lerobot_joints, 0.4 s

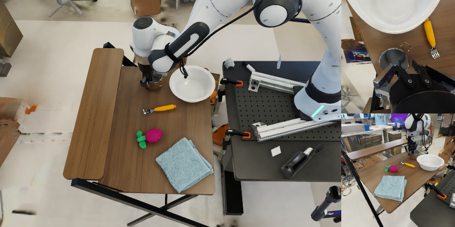R joints -7 49 -1 -90 1 140 1, 689 -92 56, 0 0 -100, 17 98 0, 45. Camera 546 689 1057, 3 -53 -85, -100 -6 0
{"j1.pos": -6.9, "j2.pos": 49.0, "j3.pos": -1.0, "j4.pos": -90.1, "j5.pos": 0.5, "j6.pos": 140.5, "j7.pos": 1.4, "grip.pos": 51}

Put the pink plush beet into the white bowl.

{"j1.pos": -3.4, "j2.pos": 41.4, "j3.pos": 1.6, "j4.pos": -96.9, "j5.pos": -2.1, "j6.pos": 139.1, "j7.pos": -4.1, "grip.pos": 96}
